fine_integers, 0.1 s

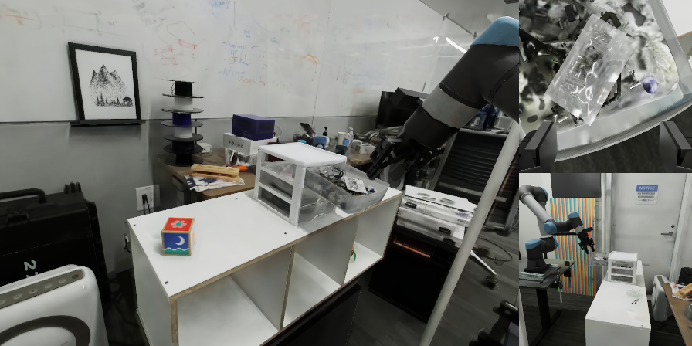R 478 0 490, 46 -8 -88, -33 -94 -9, 59. Camera 250 544 654, 72 -60 -34, -61 -78 8
47773,10,48957,-29968,5493,-7652,5905

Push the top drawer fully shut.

47135,54,48399,-29877,4477,-8649,5917
